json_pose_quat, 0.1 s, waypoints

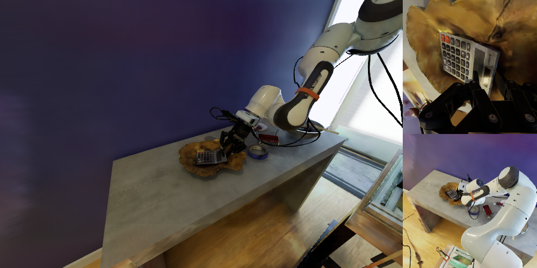R 491 428 44, 7 62 -79, -44 -69 -58, 34. Camera 135 744 445, 74 -42 -53, -51 -86 -3
{"arm": {"position": [0.491, 0.428, 0.044], "rotation": [0.325, -0.918, 0.224, 0.040], "gripper": 0.034}}

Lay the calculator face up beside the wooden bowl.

{"arm": {"position": [0.491, 0.430, 0.042], "rotation": [0.324, -0.920, 0.219, 0.038], "gripper": 0.035}}
